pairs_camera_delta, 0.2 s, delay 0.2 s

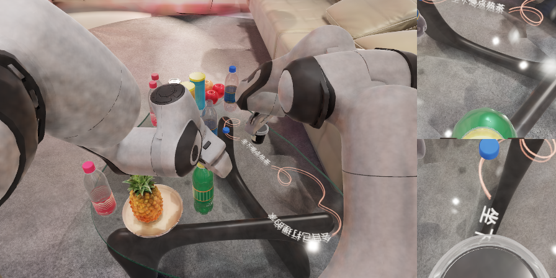R 197 -45 1032, -14 66 74, 65 -51 57, 68. L -17 64 737, 22 54 82, 75 44 -49, 30. Camera 760, 0 -75 -66

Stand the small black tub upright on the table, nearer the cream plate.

R: position x=+3 y=-1 z=-8 rotation rx=-0.3 ry=+0.9 rz=+0.1 grip=-6 | L: position x=-3 y=+4 z=-3 rotation rx=+0.3 ry=+0.1 rz=-0.6 grip=-6
